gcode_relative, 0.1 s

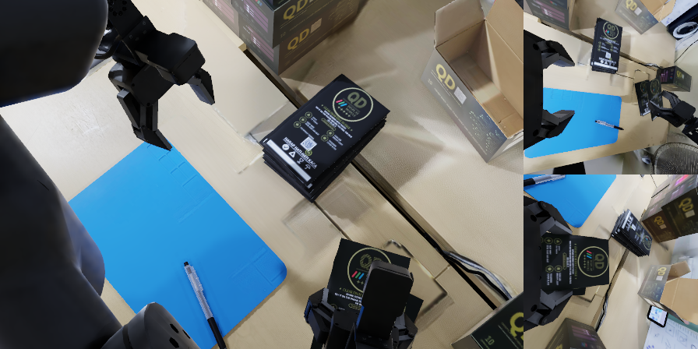R 278 -241 91, 50 37 -78, 55 -83 -3, 94. L 252 88 151, 11 -52 -84, -98 -19 -1, 79. Camera 76 -283 1001, 23 27 -93, 77 -64 0

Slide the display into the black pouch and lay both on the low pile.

T1 G91 G1 X-0.4 Y-9.9 Z-10.5 A-1.6 B1.5 C-2.3 S79.6
T2 G91 G1 X0.0 Y0.0 Z0.0 A0.0 B0.0 C0.0 S79.7
